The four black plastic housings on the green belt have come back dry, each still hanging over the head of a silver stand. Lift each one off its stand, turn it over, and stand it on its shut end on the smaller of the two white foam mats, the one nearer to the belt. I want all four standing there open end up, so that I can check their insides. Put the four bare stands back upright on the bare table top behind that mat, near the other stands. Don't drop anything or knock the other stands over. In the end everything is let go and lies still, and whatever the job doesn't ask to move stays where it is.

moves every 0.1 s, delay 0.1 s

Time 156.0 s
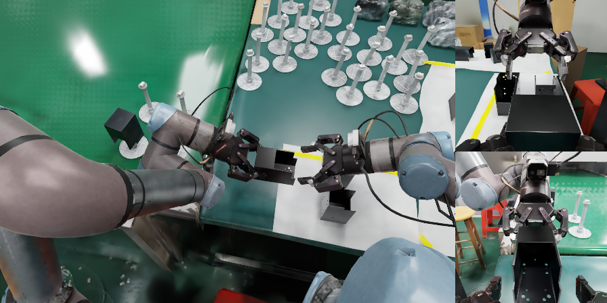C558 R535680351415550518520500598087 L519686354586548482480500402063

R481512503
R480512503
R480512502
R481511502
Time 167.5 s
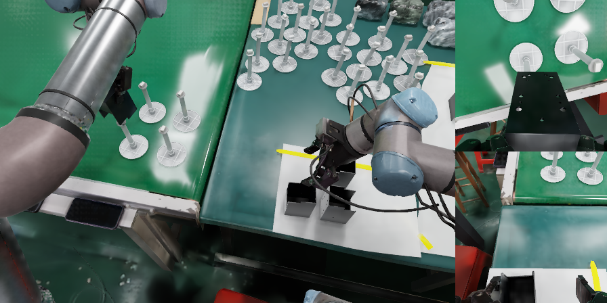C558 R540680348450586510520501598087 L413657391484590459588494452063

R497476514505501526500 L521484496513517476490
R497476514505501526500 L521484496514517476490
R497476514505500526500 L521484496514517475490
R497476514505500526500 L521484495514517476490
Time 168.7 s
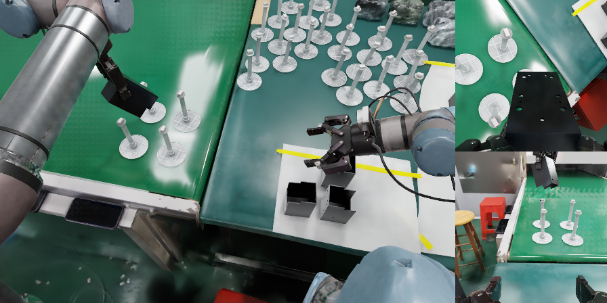C558 R538667356415550517520500598087 L425649388519596481559473424063

L501498500
hold
hold
hold
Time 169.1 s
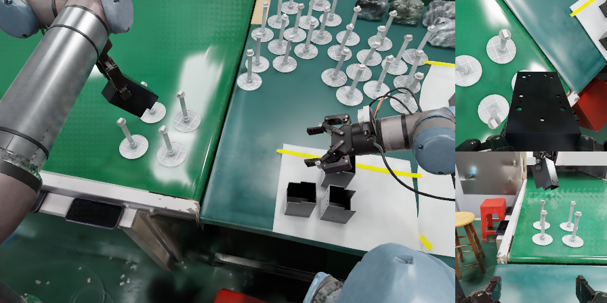C558 R538667356415550517520500598087 L425649388520596481558473423063

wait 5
L502502501
L509505504502500499490
L519511509503502496490
L533518515505503493490
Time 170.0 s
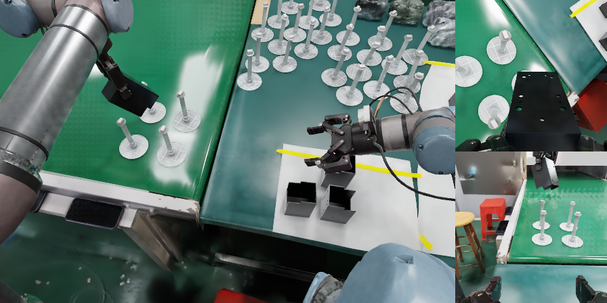C558 R538667356415550518520500598087 L425648388520596482559473423063

L547524520508505490490
L561530523510508487490
L574536525511510485490
L585539523513512482490
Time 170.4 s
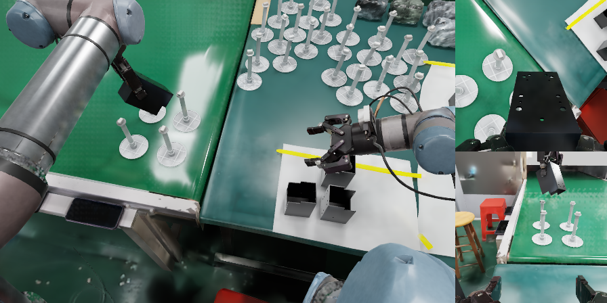C558 R538667356415550517520500598087 L436653392527595487554474420063

L595540519514513480490
L602540513514515478490
L607538505515516476490
L609535496515518475490
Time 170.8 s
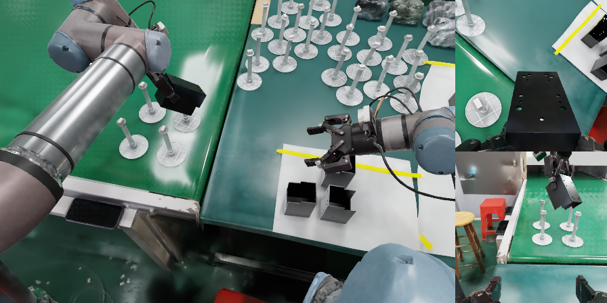C558 R538667356415550517520500598087 L455661396539592493543475413063

L609531485515519474490
L606527474515520473490
L601523464515521473490
L594519454514521474490
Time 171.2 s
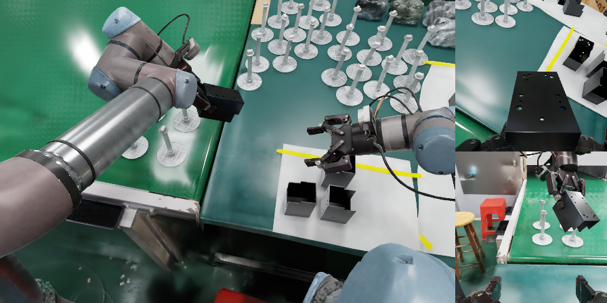C558 R538667356415550517520500598087 L484669394559581496522480405063

L586514446514521475490
L576510441512520476490
L566507438511520477490
L556505438510519479490
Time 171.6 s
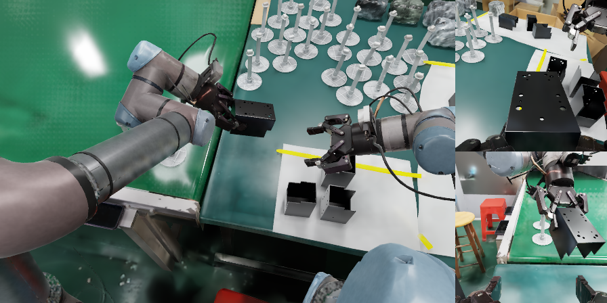C558 R538667356415550517520500598087 L503673383573568494504487401063

L546503440509517481490
L536502446508515484490
L527501454506512487490
L518501466504509491490
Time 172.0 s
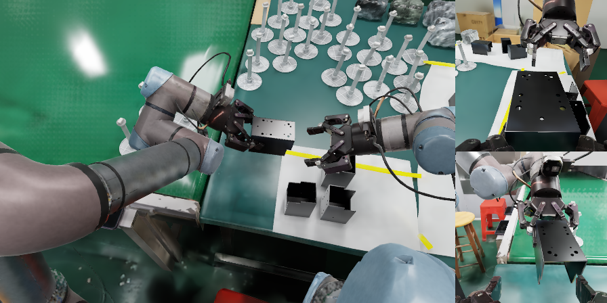C558 R538667356415550517520500598087 L516673367583554486486496401063

L511501477502505494490
L506501487501503497490
L503502493
L501502496
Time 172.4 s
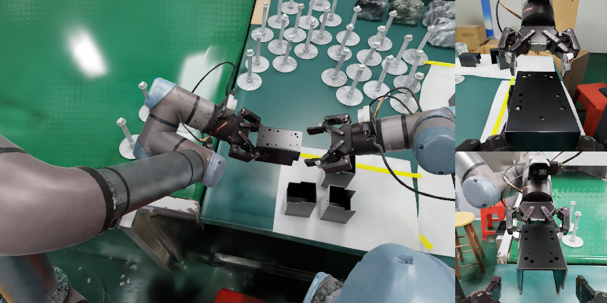C558 R538667356415550517520500598087 L519673361585549483480500402063

L501502498
L500502499
hold
hold
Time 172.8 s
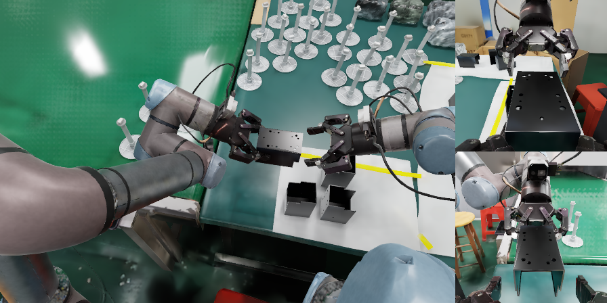C558 R538667356415550517520500598087 L520673360585549482480500402063

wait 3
R498502501
R496503501
R491506502
R487509502
R484511502
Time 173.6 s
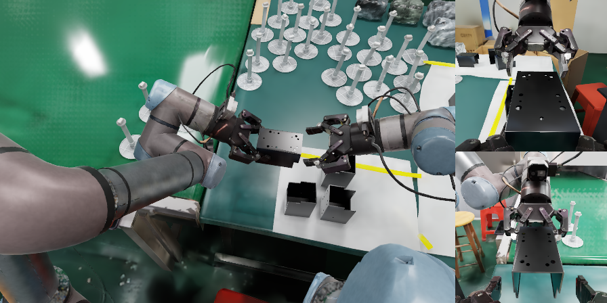C558 R537667356415550518520500598087 L520674360585549482480500402063

R482512503
R481512503
R481512503
R481512503
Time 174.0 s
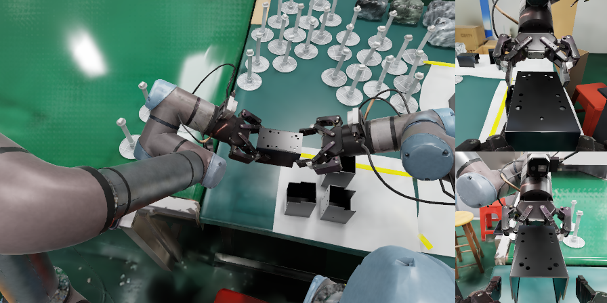C558 R533670357415550518520500598087 L520673360585549482480500402063

R482512503
R485510502500500500460
R488509501500500500460
R492506501500500500460
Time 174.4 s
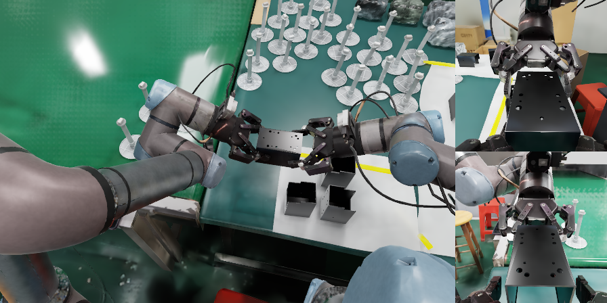C558 R529672358415550518520500598087 L520673360585549482480500402063

R495504500
R497502500500500501460
R498502500500500501460
R501501499499500498460 L498498499501500503524
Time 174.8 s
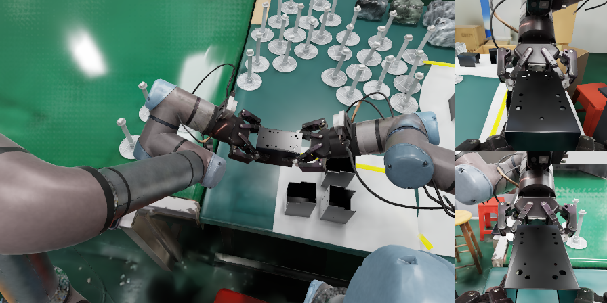C558 R528673359415550518520499598064 L519674360585549483480500402063

R505502498499500495460 L496496499501500505524
R511502497497500487490 L491493500502500513524
R518502496496500480490 L487490501503501519524
R516502497497500482490 L488492502503500517522
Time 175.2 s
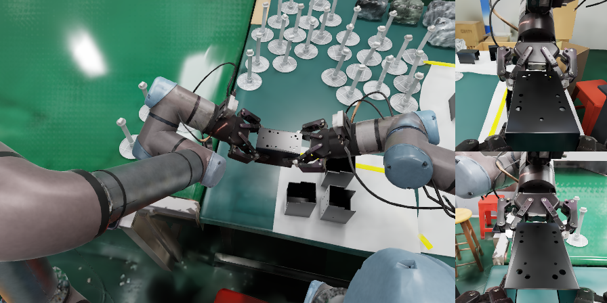C558 R529674358417553517520500598064 L519673360583553483480500402073

R518501497497501479490 L486492501503501521507
R518501498497501478490 L486492501504501522500
R516500498497501480490 L487492501504501520500
R517499498497500479490 L486492501504501521500
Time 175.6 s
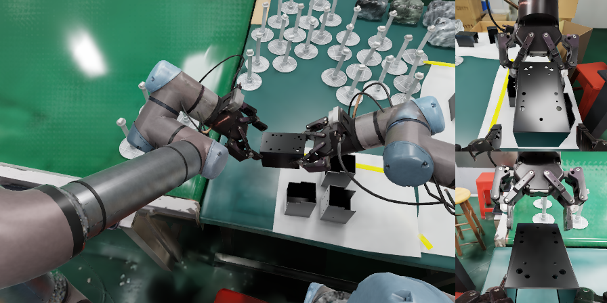C558 R533674357427567515520500598063 L515671361573567485480500402087

R516497498497500479490 L486492501504500521500
R516496498497500479490 L487492501503500520500
R512496499497500483490 L489493501503500516500
R514493499497501480490 L487492501503500520500
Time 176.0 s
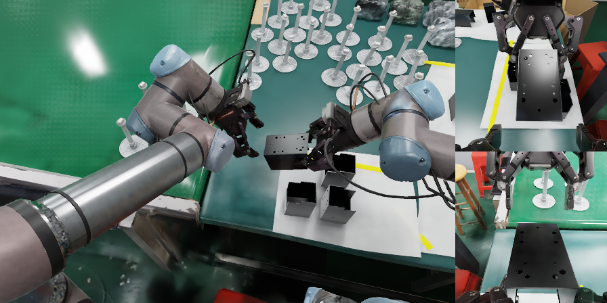C558 R536674356440579512520500598063 L512669362560579488480500402087

R516491498496501477490 L485491502504500523500
R519489498496500473490 L482489502505500527500
R521487497495500470490 L480487503505500530500
R519487497496500474490 L481488502504500526500
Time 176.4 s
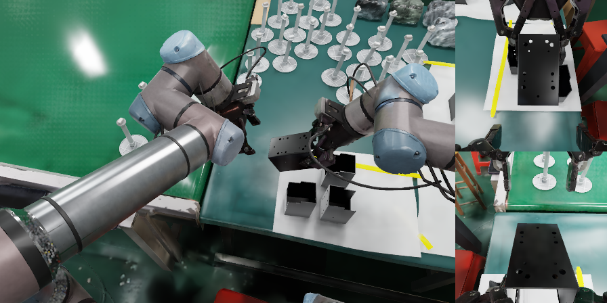C558 R540673356455589509520500598063 L509667362545589491480500402087

R517488498497500478490 L484489502503501522500
R512492499498500485490 L488492501502501515500
R508494499499500491490 L493494500502501509500
R505497500499500495490 L496497500501500505500
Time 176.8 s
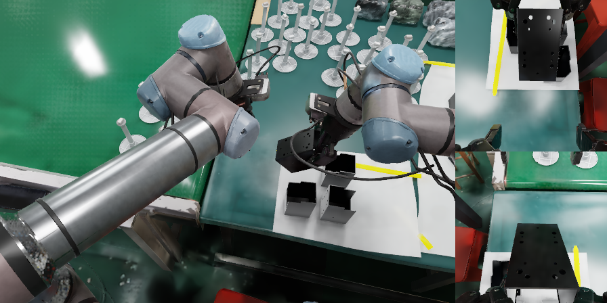C558 R544670355472596506520500598063 L505665363528596494480500402087

R502498500 L498498500
hold
hold
hold
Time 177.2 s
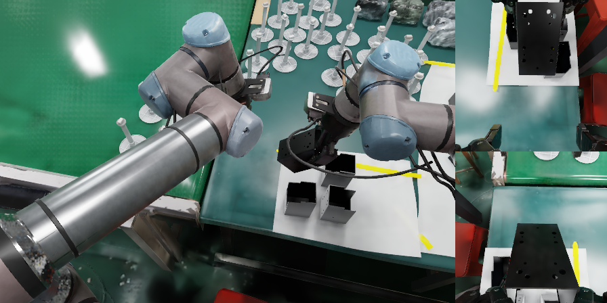C558 R544669355475597505520500598063 L504664363525597495480500402087

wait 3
R501503501500500499490 L498500500
R501506502500500498490 L495500501
R502511504499500494490 L489500503501502500500
R502516506499500491490 L483501504502505500500
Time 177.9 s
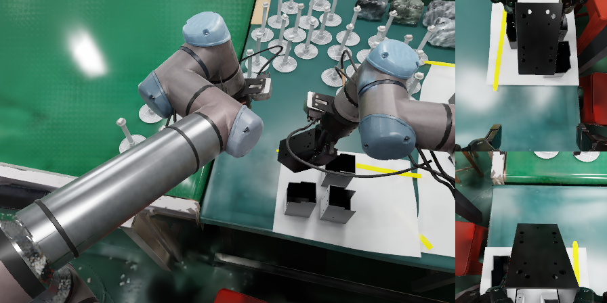C558 R545670355476597505520500598063 L504664363525597495480500402087

R503520507498500488490 L479501505505510501500
R503522508498500485490 L476501505508515502500
R503523508498500484490 L475501506510520503500
R503523509498500484490 L475501506512523504500
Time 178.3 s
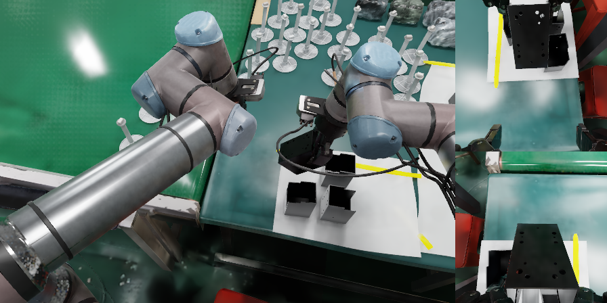C558 R545674356485599503520500598063 L500664364524597497473503404087

R503523509498500483490 L475501507513525504500
R503523509497501483490 L475501507514526504500
R504522509497501483490 L475501507514526504500
R504522509497500483490 L474501507514526504500
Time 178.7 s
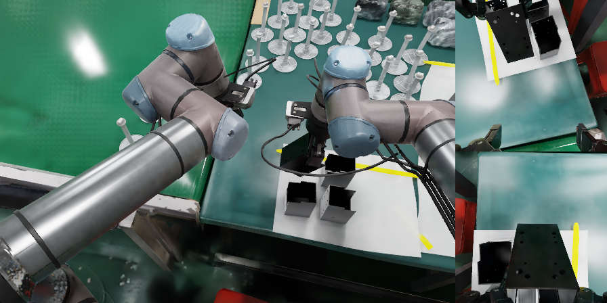C558 R546679358497600500520500598063 L495664366521598502457511411087

R504522509497500483490 L474501507514526504500
R503523509498500483490 L474501507514526504500
R503523509498500483490 L475501507514526504500
R503523509498500484490 L475501506514526504500
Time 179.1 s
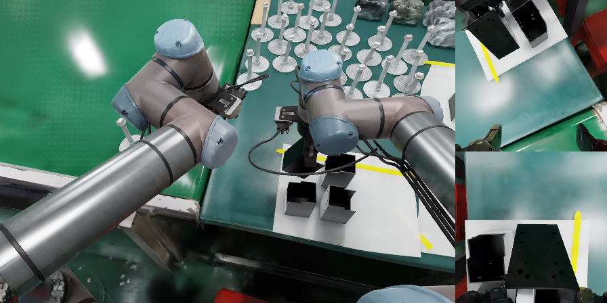C558 R547684360512599497521501598063 L489664368520598509438520424087

R503523509498500484490 L475501506514526505500
R503522509497500484490 L475501506514526505500
R503522509497500483490 L475501507514527505500
R503522509497500483490 L475501507514527504500
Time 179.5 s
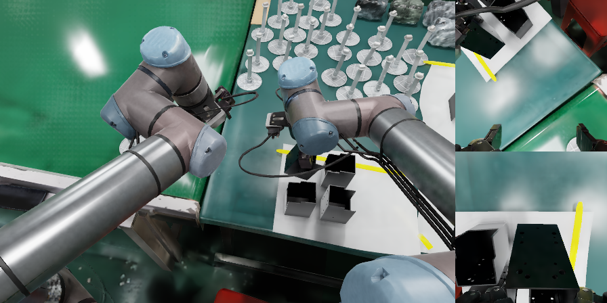C558 R548691362527596494521500598063 L483664370520597517421526445087

R503523509497500483490 L475501507514527504500
R503523509497500483490 L475501507514526504500
R503523508498500484490 L475501506514526504500
R503522508498500486490 L475501506514526504500
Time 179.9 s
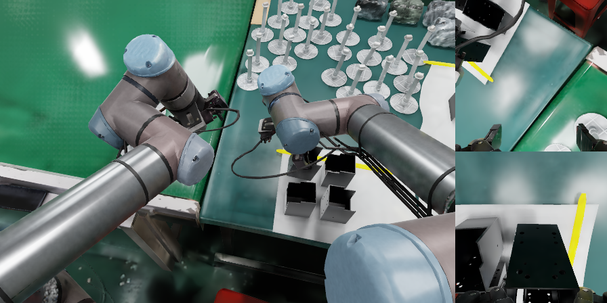C558 R549695364538592492521500598063 L478664371521595523411529464087

R503522506498500489490 L475500506514526504500
R502521505499500492490 L475500506514526505500
R501519503499500495490 L475500506514527504500
R501516502 L475501506514527505500
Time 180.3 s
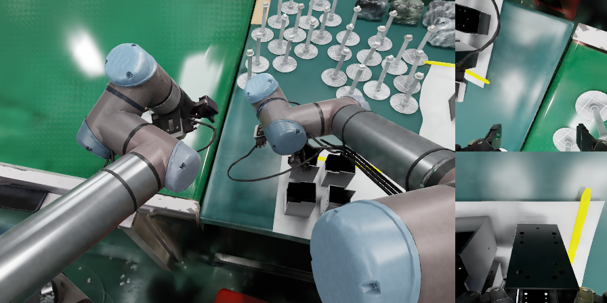C558 R550701366548587490521500598063 L472664373524593529405529488087

R500512501 L475501506514527504500
R500509500 L475501506514526504500
R499503499500500500524 L475501506514526504500
R499499499500500500524 L476501506514526504500
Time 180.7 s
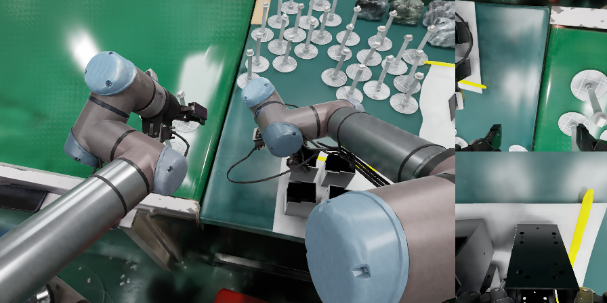C558 R550704367550586489521500598063 L465663375529589534404525515087

R499497500500500500524 L481501504511520503500
R498492500500500500524 L482500504510519503478
R497488500500500500524 L483500504510519503478
R496487501500500500508 L485500503509516503478
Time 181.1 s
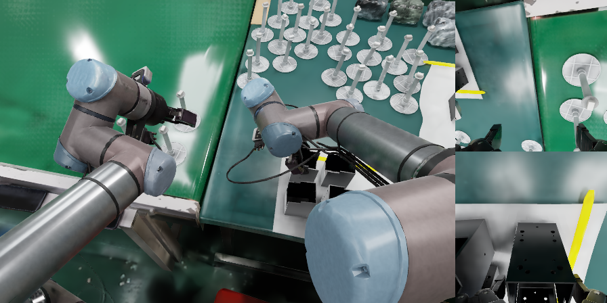C558 R550704366550586489521500598079 L461663376533587537408521534087

R496486501 L485499503509517503490
R496485501 L486499503508516503490
R496485500 L487498503508516503500
R497488500 L489499502506513502500
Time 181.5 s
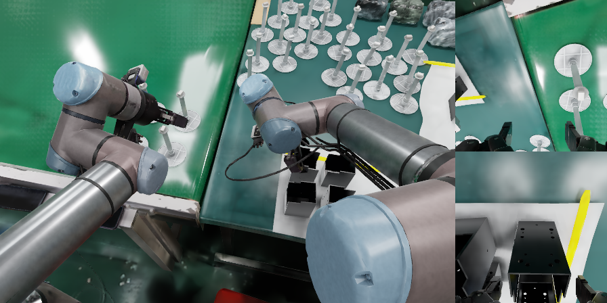C558 R549701367550586489521500598087 L457663377537584539414515549065

R496486500 L488496503508515502500
R495483500 L486494503509518503500
R494480501 L484491504511521503500
R494478501 L483489504512523504500
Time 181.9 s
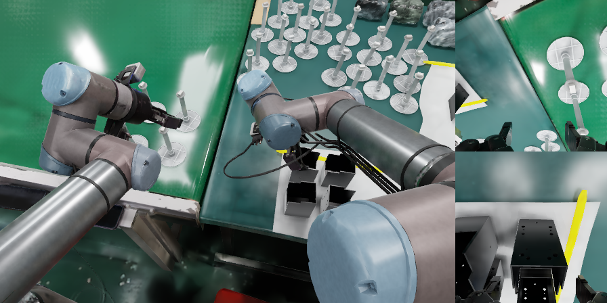C558 R548697367550586489521500598087 L454661378541582540421510561065

R494480501 L485489504511520503500
R495482501 L486490504509517502500
R496487500 L490493503506511501500
R498491500 L493496502503507501500
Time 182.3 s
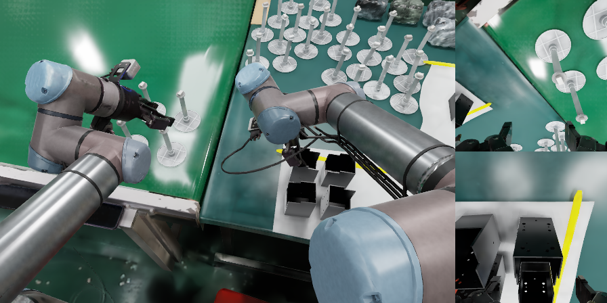C558 R546693367550586489521500598087 L451659379546579540433502574065

R499495500 L496499501502503501500
R499497500 L498500501
hold
hold
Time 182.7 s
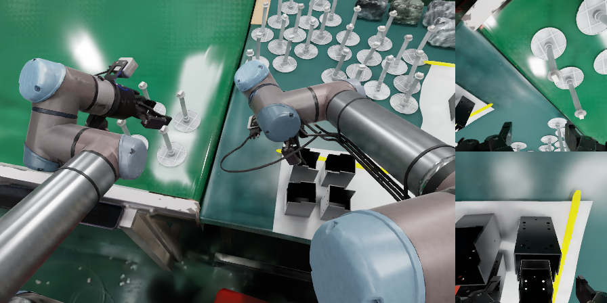C558 R546691367550586489521500598087 L450658379547579540436500577065

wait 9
L489506504
L460521516499501501500
L420540527
L383556534
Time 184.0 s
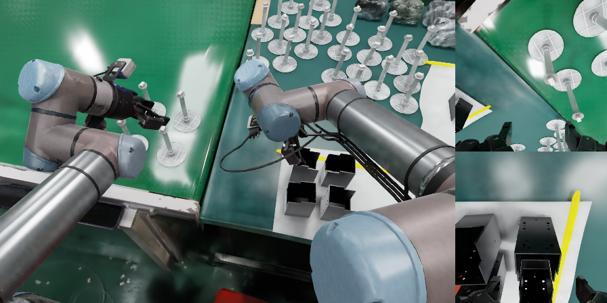C558 R546691367550586489521500598087 L446660381547579539436500577065

L398548528
L389552522501500499500
L406543513
L431531508
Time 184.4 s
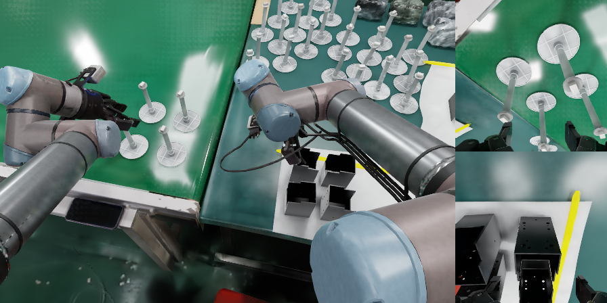C558 R546691367550586489521500598087 L422672389546580539436500577065

L455520504
L475510502
L488505501
L494502501
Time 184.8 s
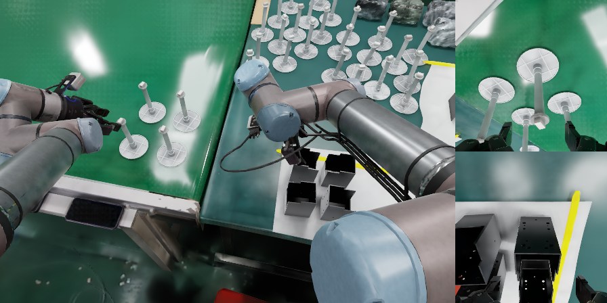C558 R546691367550586489521500598087 L409679391547579539436500577065

L497500501
hold
hold
hold
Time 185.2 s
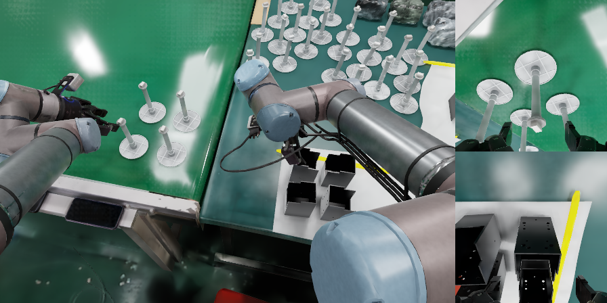C558 R546691367550586489521500598087 L407679391547579539436500577065

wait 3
R499500501500499501500
R496501504500497502500
R490501509500493503500
R483502515499489504500
R476502521499483506500
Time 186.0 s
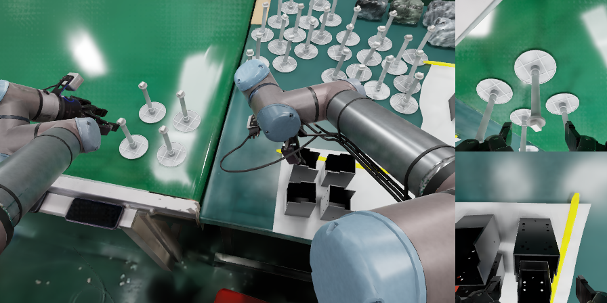C558 R545691368550586490518501598087 L407679391547579539436500577065

R468502528499478507500
R460501533499473508500
R453501538499469509500
R446500542499465509500
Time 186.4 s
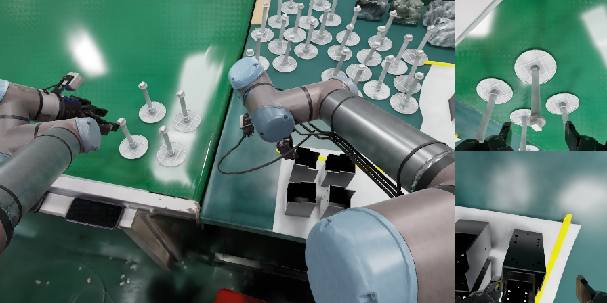C558 R539692374546589497502502600087 L407679391547579539436500577065

R440499545500461509500
R434497547501457509500
R428495548502454508500
R424493548503451507500
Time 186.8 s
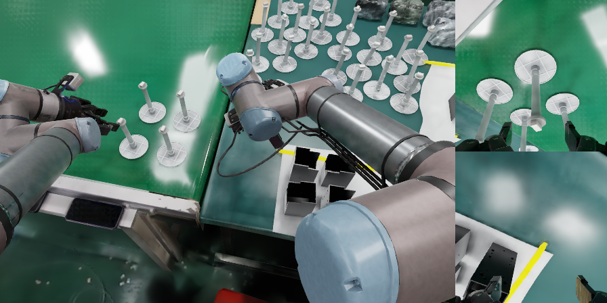C558 R525692385538592510471501596087 L407679391547579539436500577065

R420491547504449505500
R417489545505448504500
R415486543507447502500
R414484540509448501500
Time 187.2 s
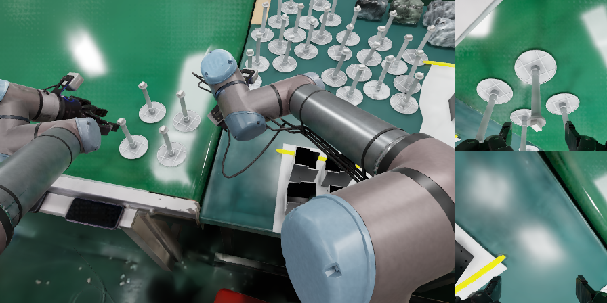C558 R507690397525593526434496575087 L407679391547579539436500577065

R414482536510448500500
R415481532512449498500
R417480528513451497500
R420479524513453496500
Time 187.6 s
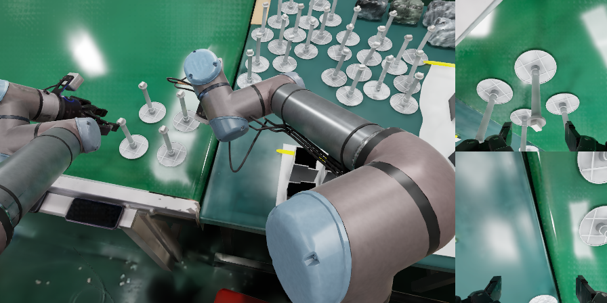C558 R488687407510591541409492540087 L407679391547579539436500577065

R425479520514457496500
R431479516514460495500
R437480513514464495500
R445481510513469495500
